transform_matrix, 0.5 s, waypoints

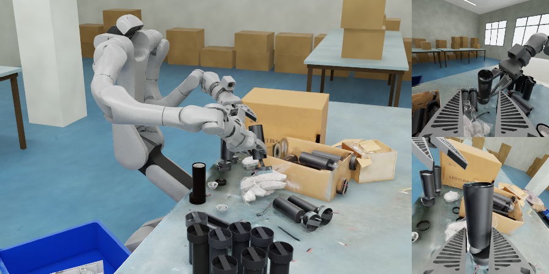R 594 -186 216, 24 77 -59, 95 -7 29, 50. L 510 -56 294, 68 -70 -23, -70 -71 6, 76. Camera 950 -1733 850, -32 88 -34, 94 34 0
right matrix: -0.182 0.953 0.242 0.594 0.634 -0.075 0.770 -0.186 0.752 0.294 -0.590 0.216; gripper: 0.050
left matrix: 0.202 -0.704 0.680 0.510 -0.126 -0.708 -0.695 -0.056 0.971 0.055 -0.232 0.294; gripper: 0.076

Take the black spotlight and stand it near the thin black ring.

right matrix: -0.051 0.977 0.208 0.566 0.514 -0.153 0.844 -0.130 0.856 0.150 -0.495 0.223; gripper: 0.036
left matrix: 0.208 -0.697 0.686 0.511 -0.127 -0.715 -0.688 -0.056 0.970 0.055 -0.237 0.293
